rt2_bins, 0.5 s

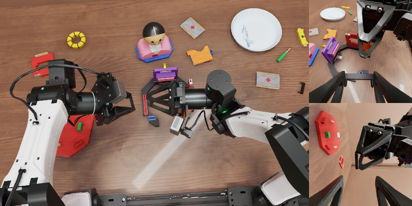R 271 59 183, 6 100 -4, 3 4 100, 47. L 267 120 185, 15 -86 -49, -98 -20 6, 42. Camera 30 52 850, 33 0 -94, -6 -100 -2

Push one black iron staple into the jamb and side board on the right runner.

0 128 132 126 134 128 126 125 127 128 128 127 129 128 255
